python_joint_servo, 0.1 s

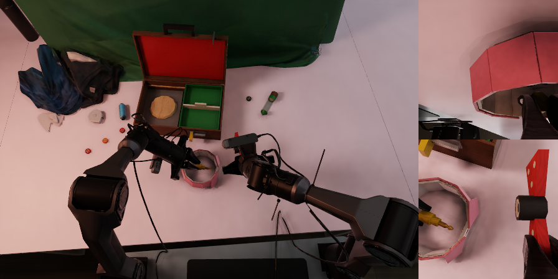R joints 54 94 -61 -32 44 62, 285 -50 118, 51 5 -86, 15 -99 4, 9. L joints -7 113 -65 -47 61 -57, 303 101 49, -16 -62 -77, 97 -23 -1, 16. Camera -2 56 903, 42 -1 -91, -7 -100 -2
right.servo_j([0.942, 1.642, -1.067, -0.552, 0.773, 1.089])
right.gripper.move(0.009)
left.servo_j([-0.129, 1.964, -1.132, -0.817, 1.066, -0.993])
left.gripper.move(0.016)

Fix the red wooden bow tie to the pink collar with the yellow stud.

right.servo_j([1.052, 1.713, -1.030, -0.631, 0.830, 1.462])
right.gripper.move(0.000)
left.servo_j([-0.131, 2.009, -1.121, -0.843, 1.024, -0.934])
left.gripper.move(0.000)
